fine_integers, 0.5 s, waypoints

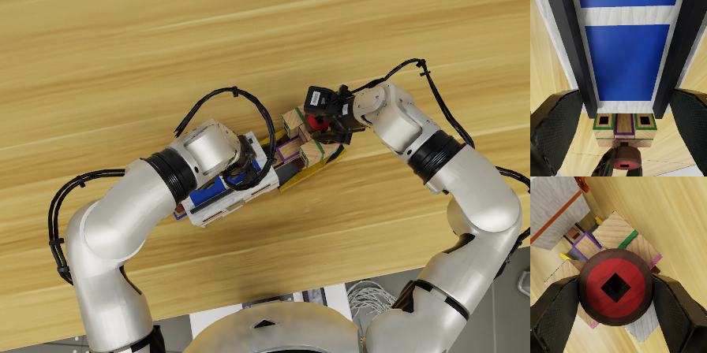R 345 -145 177, 24 39 -89, 90 -44 5, 51. L 299 -11 172, 7 -23 -97, 95 32 0, 64. Camera 126 -11 894, 19 -4 -98, -18 -98 0
34533,-14488,17747,-24275,-15300,-6283,5120,29936,-1063,17174,17164,23828,-2148,6387

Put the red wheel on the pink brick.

34486,-14502,16961,-24246,-15345,-6252,1094,29930,-1051,17182,17174,23836,-2144,2288
